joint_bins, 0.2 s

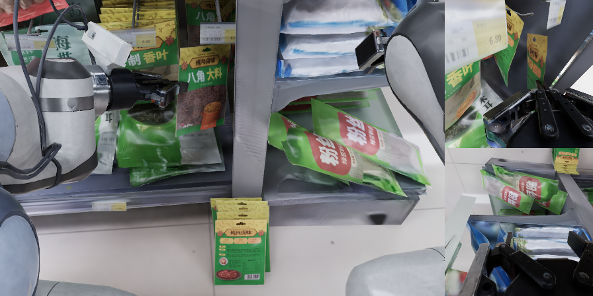R joints 3 -70 1 -148 -3 106 2, 289 -252 667, 47 -3 -88, -3 100 -4, 88. L joints -11 -26 8 -156 -85 130 -75, 447 77 501, 39 -82 -41, -81 -52 27, 4. Camera -212 59 1130, 62 -6 -78, -10 -100 0

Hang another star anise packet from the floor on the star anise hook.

128 128 128 128 128 128 128 255 126 129 127 129 123 128 130 0
